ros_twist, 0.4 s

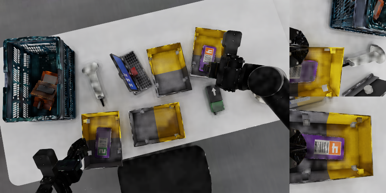R 525 -283 49, 31 -11 -94, -37 -93 -1, 0. L 360 278 91, 53 -24 -81, -16 -97 18, 3. Camera 384 24 853, 11 -2 -99, -25 -97 -1

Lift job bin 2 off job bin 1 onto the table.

right_twist: {linear: {x: 0.000, y: 0.000, z: 0.000}, angular: {x: 0.00, y: 0.00, z: 0.00}}
right_gripper: {position: 0.000}
left_twist: {linear: {x: -0.004, y: 0.020, z: -0.051}, angular: {x: -0.02, y: -0.01, z: 0.17}}
left_gripper: {position: 0.000}
